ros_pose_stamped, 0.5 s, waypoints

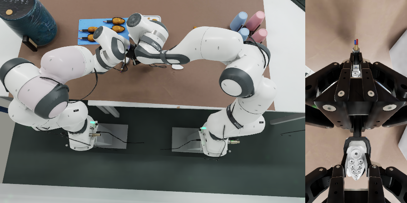R 386 -9 107, 2 -23 -97, 100 8 0, 32. L 384 43 79, 5 -57 -82, 100 8 0, 14. Camera -142 -28 1145, 24 1 -97, 4 -100 0
right_pose: {position: {x: 0.3859, y: -0.0093, z: 0.1068}, orientation: {x: 0.675, y: 0.729, z: -0.078, w: 0.083}}
right_gripper: {position: 0.0318}
left_pose: {position: {x: 0.3839, y: 0.0432, z: 0.0793}, orientation: {x: 0.646, y: 0.703, z: -0.201, w: 0.220}}
left_gripper: {position: 0.0138}

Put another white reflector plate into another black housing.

right_pose: {position: {x: 0.3868, y: -0.0071, z: 0.1055}, orientation: {x: 0.676, y: 0.728, z: -0.078, w: 0.080}}
right_gripper: {position: 0.0000}
left_pose: {position: {x: 0.3839, y: 0.0432, z: 0.0793}, orientation: {x: 0.646, y: 0.702, z: -0.202, w: 0.220}}
left_gripper: {position: 0.0001}
